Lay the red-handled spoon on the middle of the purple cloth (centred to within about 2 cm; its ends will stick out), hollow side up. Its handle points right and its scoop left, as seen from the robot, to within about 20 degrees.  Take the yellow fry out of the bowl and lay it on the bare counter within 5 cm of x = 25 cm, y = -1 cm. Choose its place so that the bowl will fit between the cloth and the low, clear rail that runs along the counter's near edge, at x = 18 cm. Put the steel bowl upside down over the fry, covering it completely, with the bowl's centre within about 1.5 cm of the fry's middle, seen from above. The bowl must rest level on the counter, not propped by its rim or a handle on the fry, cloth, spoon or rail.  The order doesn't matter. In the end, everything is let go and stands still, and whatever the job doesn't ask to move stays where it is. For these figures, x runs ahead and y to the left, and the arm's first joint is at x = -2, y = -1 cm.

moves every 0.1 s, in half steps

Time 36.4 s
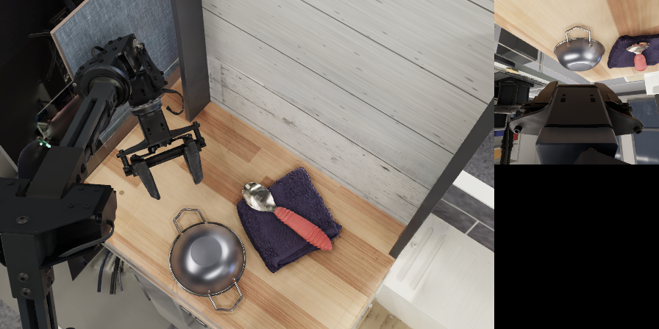C564 R474666320529564429408499461046

R503502496
R503502496
R503502496
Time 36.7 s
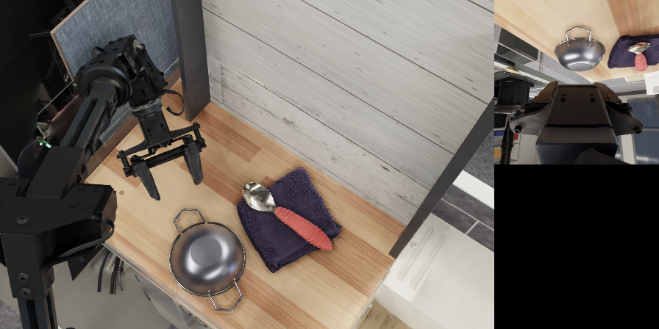C564 R474666320529564428408499462046

R504502498
hold
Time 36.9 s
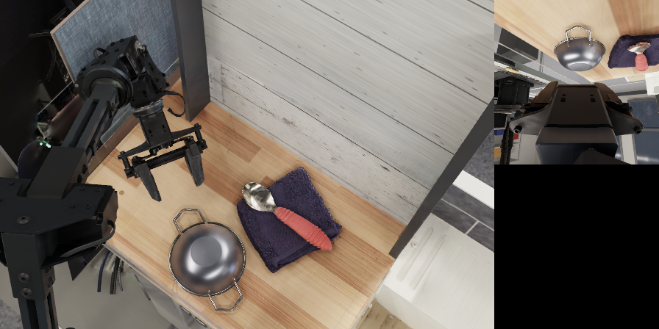C564 R475666320528564428408498462046

hold
hold
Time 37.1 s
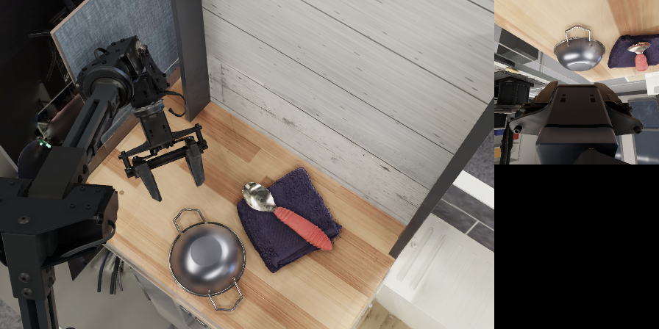C564 R475666320528564428408498462046

hold
hold
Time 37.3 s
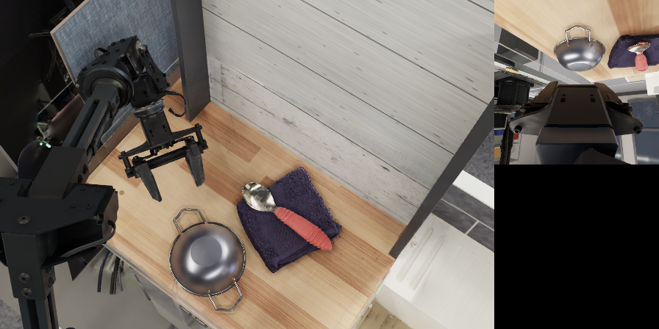C564 R475666320528564428408498462046

hold
hold
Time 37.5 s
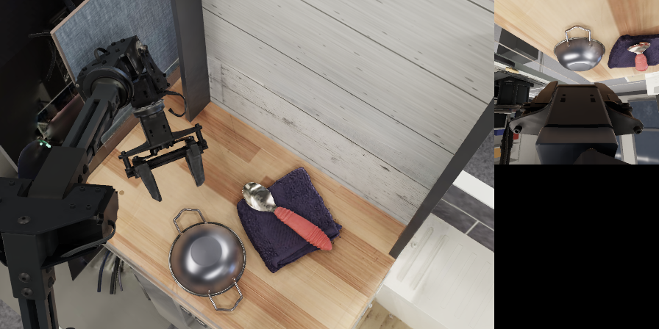C564 R475666320528564428408498462046

hold
hold
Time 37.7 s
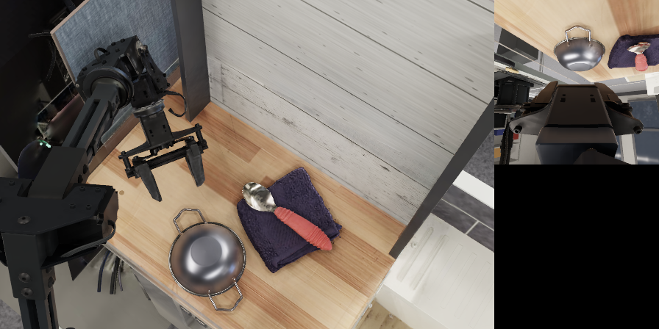C564 R475666320528564428408498462046

hold
hold
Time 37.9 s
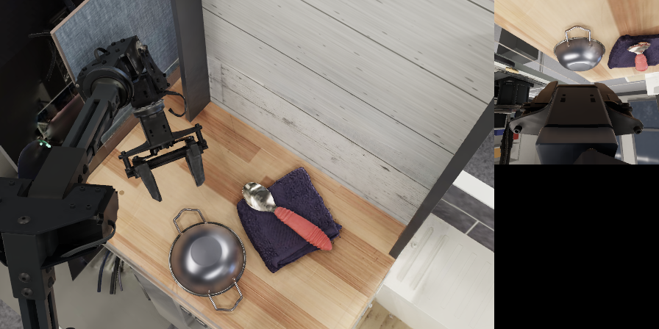C564 R475666320528564428408498462046

hold
hold
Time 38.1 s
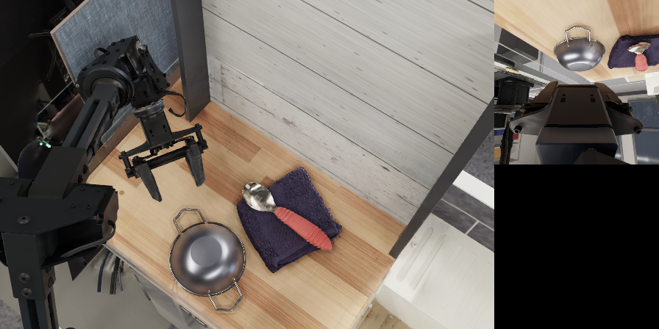C564 R475666320528564428408498462046

done
